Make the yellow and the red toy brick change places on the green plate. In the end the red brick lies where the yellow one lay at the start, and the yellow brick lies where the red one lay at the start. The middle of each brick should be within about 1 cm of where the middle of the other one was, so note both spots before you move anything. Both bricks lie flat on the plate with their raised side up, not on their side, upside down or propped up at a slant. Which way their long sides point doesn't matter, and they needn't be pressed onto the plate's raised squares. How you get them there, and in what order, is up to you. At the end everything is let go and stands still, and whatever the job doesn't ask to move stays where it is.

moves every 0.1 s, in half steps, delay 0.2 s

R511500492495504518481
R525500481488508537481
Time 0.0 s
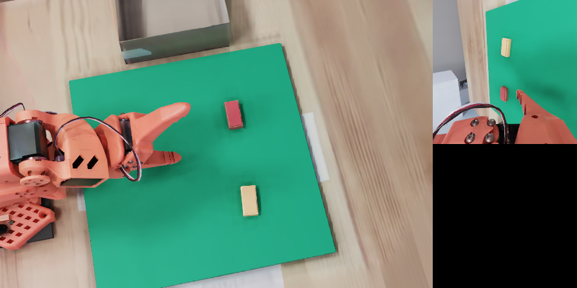C571 R494652300576563513438578487114

R536498477487508547467
R538502475489508549477
R538506475491508549467
R534508477495506548477
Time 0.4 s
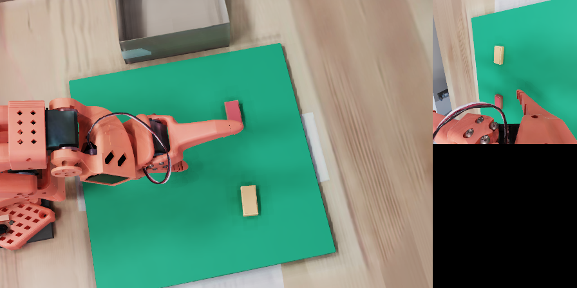C571 R499653296554584505417554487080

R533510479495506546466
R534512477498506544477
R532518478500506542486
R531522480500506540500
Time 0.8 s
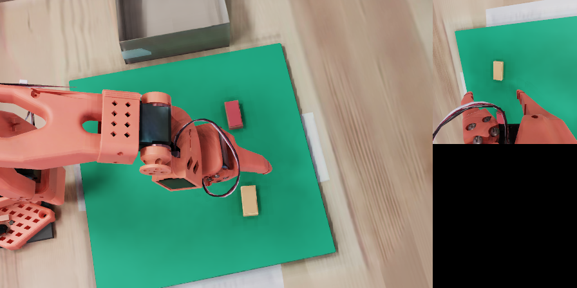C571 R505655292521598500403521490043

R520514489501502522500
R509504495
hold
hold
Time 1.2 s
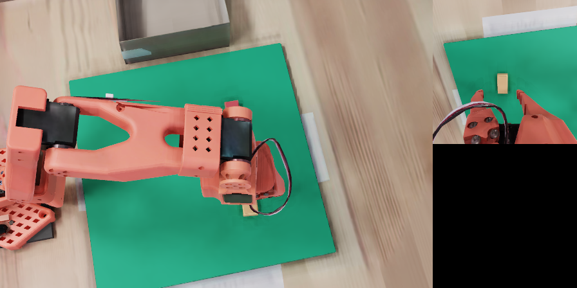C571 R509657289504600499400504493041

hold
hold
hold
hold
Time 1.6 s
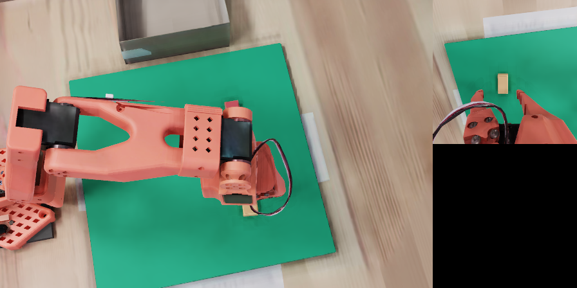C571 R509657289504600499400504493041

R500522500500500502500
R500540500499500506500
R500538500501500506493
R498528500501500506493
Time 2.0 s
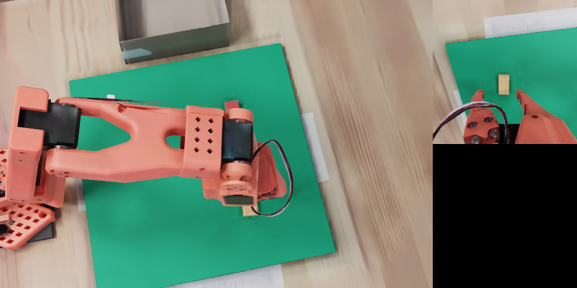C571 R509660289503600499400503493041

R504512501499500504461
R510502501499500504464
R510498501500500500476
R502500500500500500486
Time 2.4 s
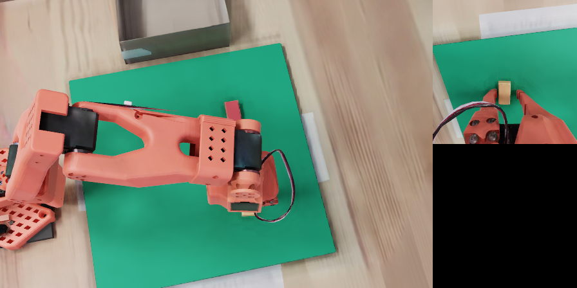C571 R510663289500600499400500493015

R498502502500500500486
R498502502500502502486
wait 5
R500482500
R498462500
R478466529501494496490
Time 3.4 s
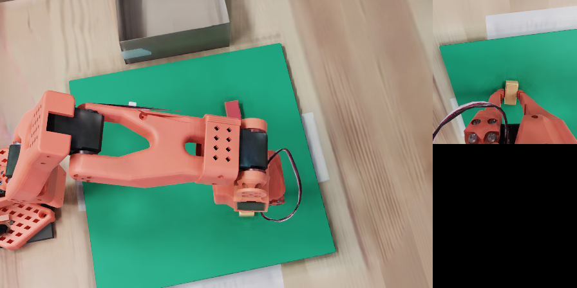C571 R510663289498600500400498493015

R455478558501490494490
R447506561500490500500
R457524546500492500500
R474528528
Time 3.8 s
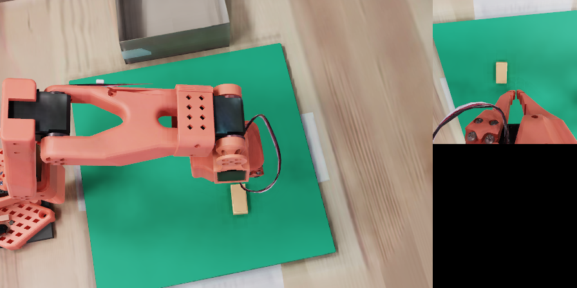C571 R503659297499600499401499488000

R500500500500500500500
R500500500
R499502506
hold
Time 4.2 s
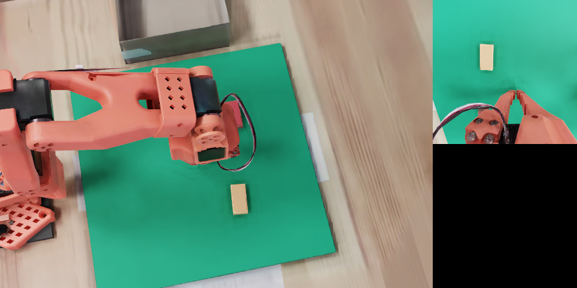C571 R500661300498600499401498486000

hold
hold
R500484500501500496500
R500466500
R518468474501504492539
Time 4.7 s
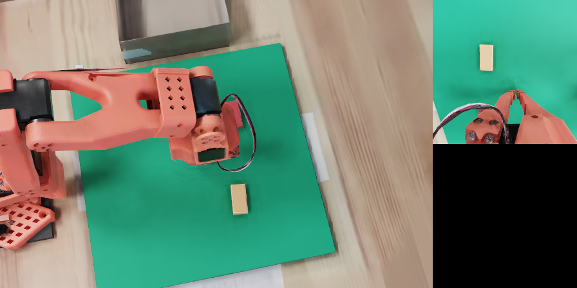C571 R500661300499600499401499486000

R534478446501508492539
R537492443501510492531
R529508452499508494512
R516506472
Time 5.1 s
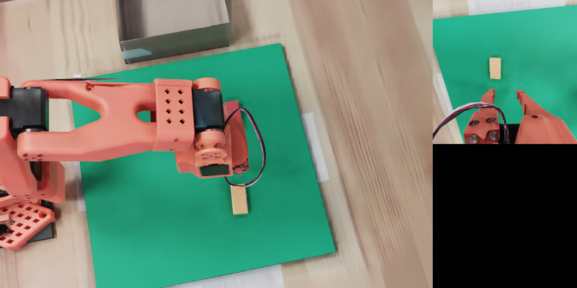C571 R504657293502600500400502491035

R507500491
R504498501
R504498501
R504498499
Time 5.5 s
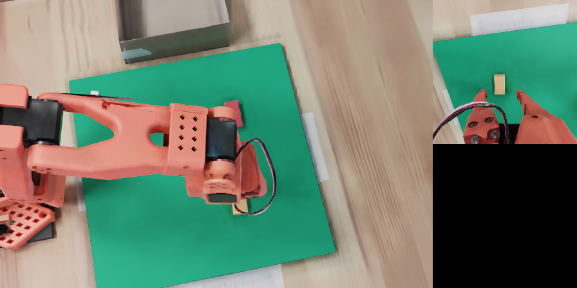C571 R505658290502600500400502494037

hold
hold
hold
hold
hold
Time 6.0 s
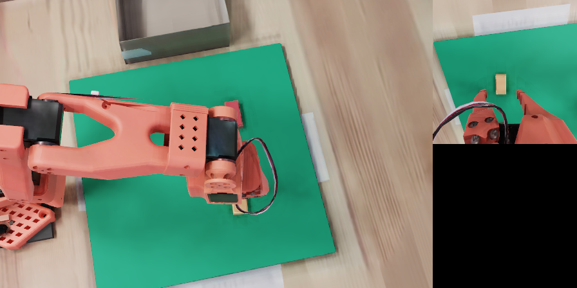C571 R505658290503600500400503493037

R500522500499500504500
R500540500499500506500
R498536500501500506496
R500522500
R504510501499502504463
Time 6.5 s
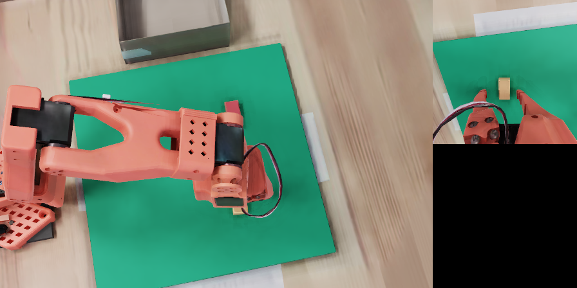C571 R507662290502600500400502493037

R508500501499500504465
R508498501500500500477
R502498500500502500486
R498500500500502500486
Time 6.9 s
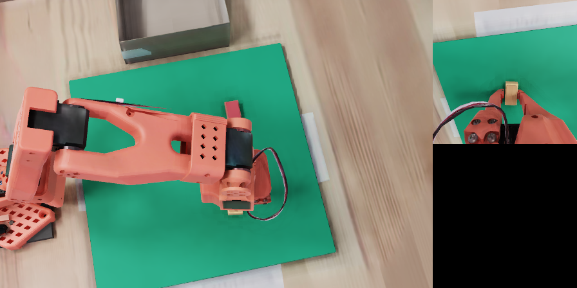C571 R508664290501600500400501493014

R498500500500500500486
R500480500
R500460502
R483466530500496498490
R463480557501490496490
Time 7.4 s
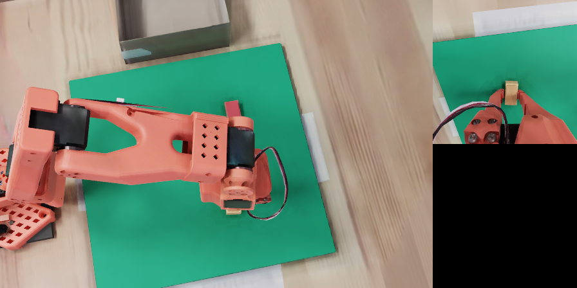C571 R507662290498600500400498493014

R457508558500490500490
R465526545500492500490
R478528527
R488522510
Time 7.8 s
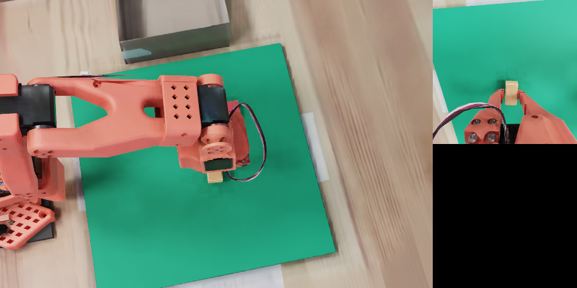C571 R501661300499600499401499486014

R497512504500502498525
R496506501500500500525
R498502502500500500521
R498502502500500500506
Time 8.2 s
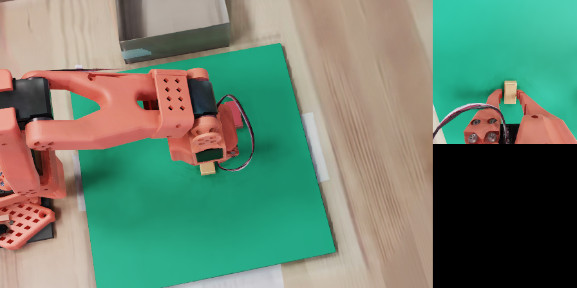C571 R500664301501600500401501486032

hold
hold
hold
hold
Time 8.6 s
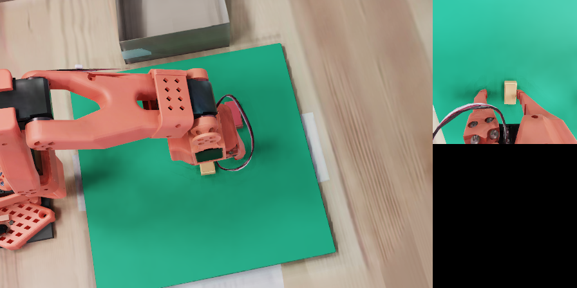C571 R500664301500600500401500485036

hold
R494476499
R490450499
R512454530501500496500
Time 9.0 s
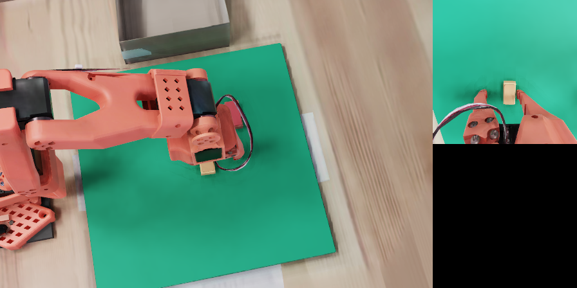C571 R499663301500600500401500485036

R535472562501500492500
R537494564501500494500
R533508553501500494500
R516508529
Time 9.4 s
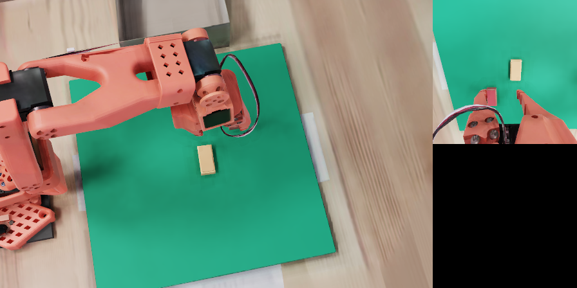C571 R503657310503600500401503486036

R505500509
hold
R502498500
R502498500
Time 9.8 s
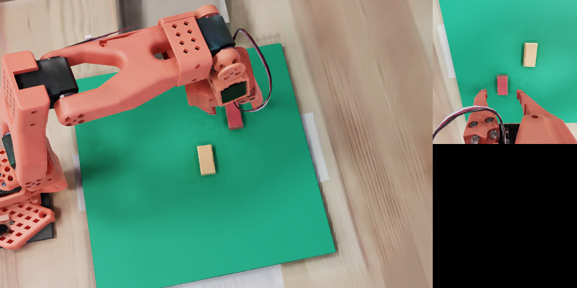C571 R505658314504600500401504485036

R504496501
R502498500
hold
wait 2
R500520500499500504500
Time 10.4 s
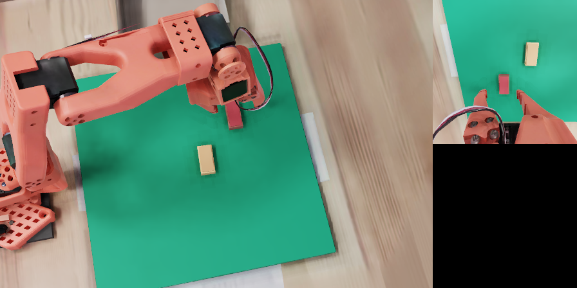C571 R505658314505600501401505486036

R500540500497502506500
R500536500497500506500
R500524500
R506510501500500502463
R510502501500500502463
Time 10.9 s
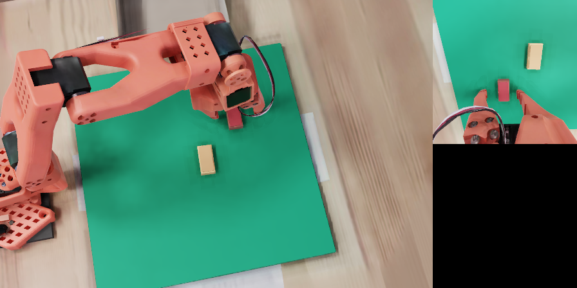C571 R506663314502600500401502486036

R510498501500500500474
R504498501500500500486
R500500500500498500486
R500500500500498502486
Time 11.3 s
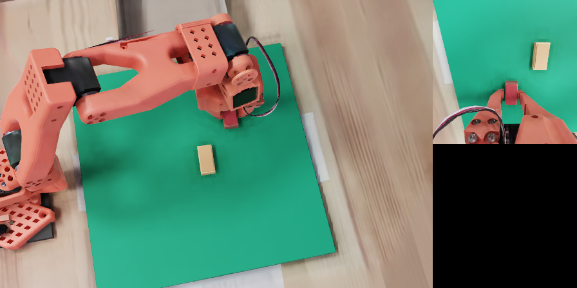C571 R507664315501600499401501486014

hold
hold
hold
hold
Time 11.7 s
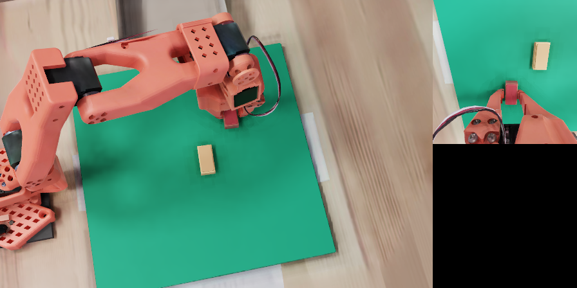C571 R507664315501600499401501486014

R500480498
R500460498
R509464465
R516474432503500494490
R518492408
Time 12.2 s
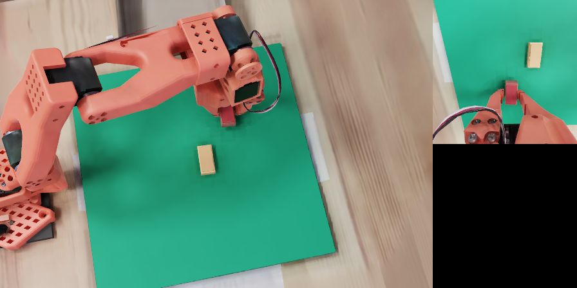C571 R507660313499600499401499485014

R514510405
R511518423
R508524445
R503528468
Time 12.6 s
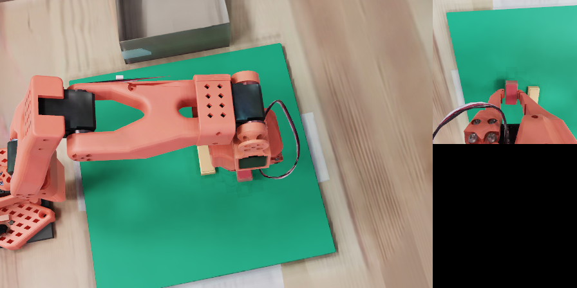C571 R511659294502600499401502486014

R498524484
R499514494500500500525
R496508497500500502525
R498504498500500502521
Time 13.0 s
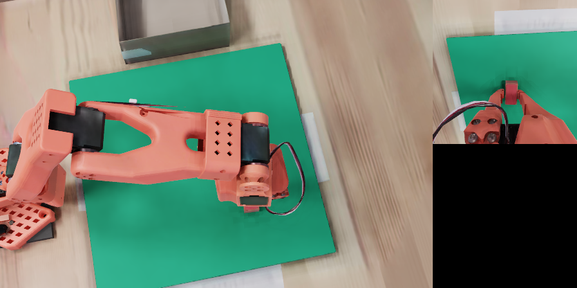C571 R512663290502600499401501486017

R498504498500500502506
hold
hold
hold
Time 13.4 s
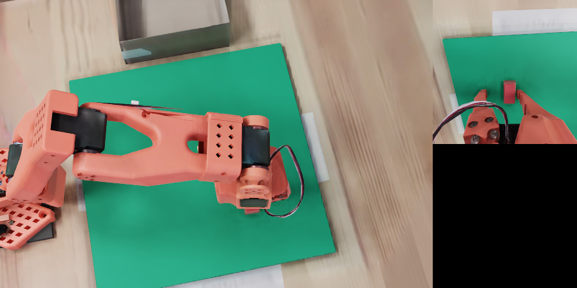C571 R511664290501600499401501486036

R494476499
R490450499
R468452526501500494500
R445470555501500490500
R434498563
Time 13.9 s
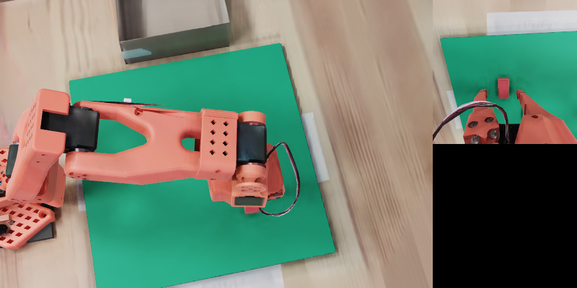C571 R508657290501600500401501487036

R442512552502500498500
R467508530
R491500509
hold
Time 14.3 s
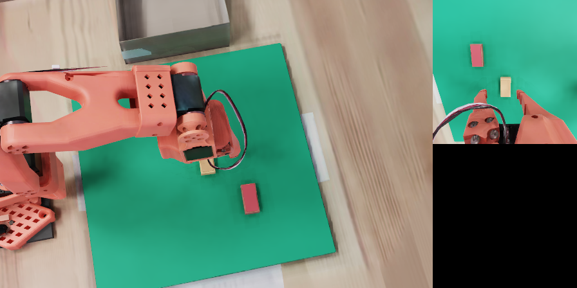C571 R497658301502600500401502486036

hold
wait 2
R500518502500500500500
R498540502499500504500
R498536500499500508500
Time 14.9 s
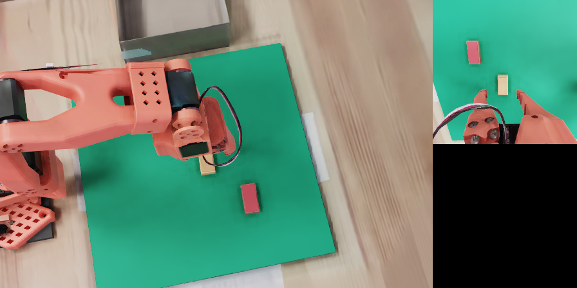C571 R498659301505600501401505486036

R498526500499500508500
R508510501500500502463
R512500502500500502463
R506500501500500502474
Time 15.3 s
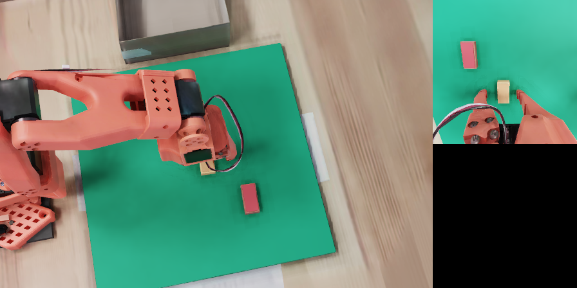C571 R498664301501600500401501486026

R502500500500500502486
R500502500500500502486
R500502500500500502486
hold
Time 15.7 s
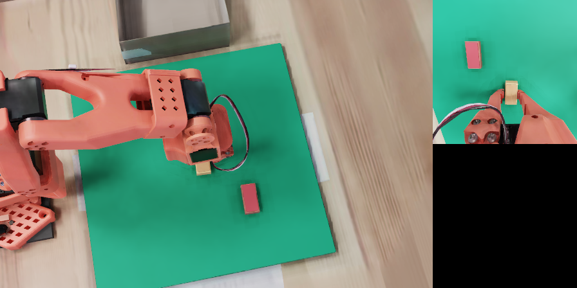C571 R499664301502600500401502486014

R500482500
R500460500
R524466532
R543480565
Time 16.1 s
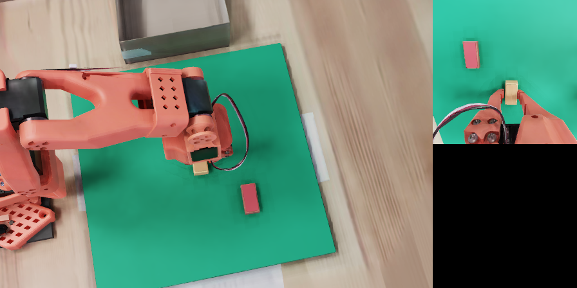C571 R498661301498600499401498486014

R539510564
R533524551
R518528531
R508524515
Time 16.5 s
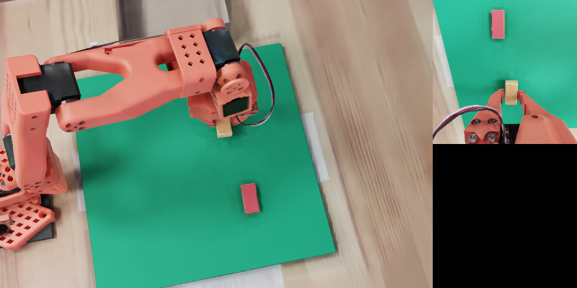C571 R506661313501600499401501487014

R503514505500500500525
R502506502500500500525
R502502500500500500521
R502502500500500500506
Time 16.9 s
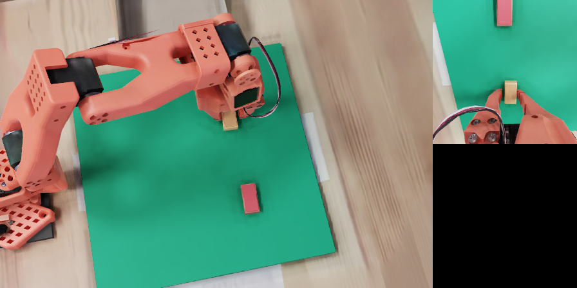C571 R506664314499600498401499486032

hold
hold
hold
R496476501
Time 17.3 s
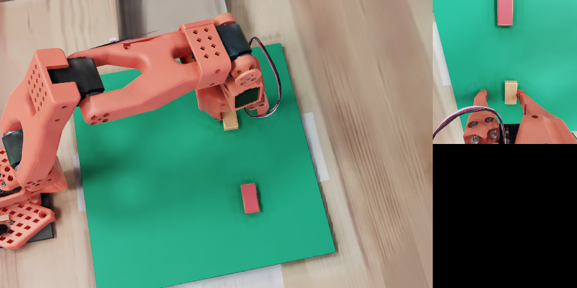C571 R507664314499600498401499486036

R492450499
R477428493506500485500
R466420487512500471500
R448444480512500471500
R445462478515500468500
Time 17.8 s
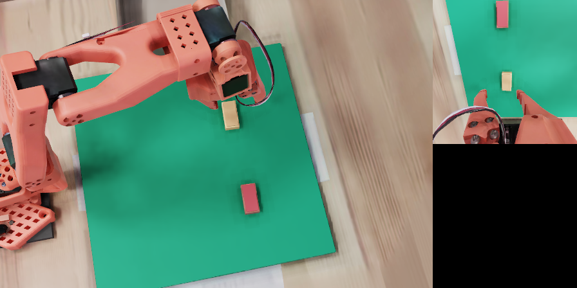C571 R503651313510599503401510487036

R464484485509500483500
R487500494
R496502499
R496502497
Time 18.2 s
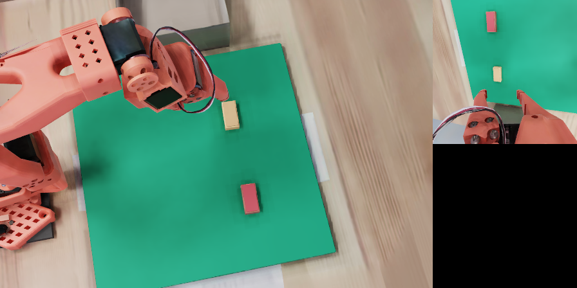C571 R496646311525596510404526488036

R496502497
R498502498
hold
hold
hold
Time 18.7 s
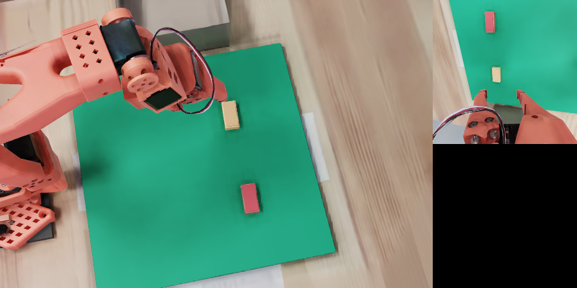C571 R496646311524597510404525488036

hold
hold
hold
hold
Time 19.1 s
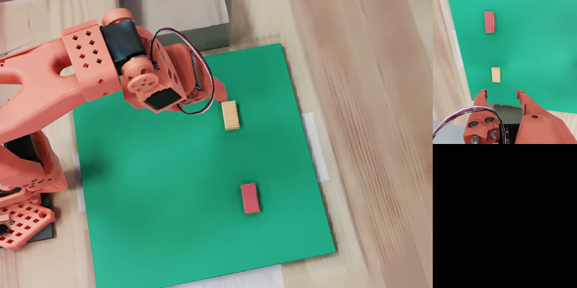C571 R496646311524597509404525488036

hold
hold
hold
hold
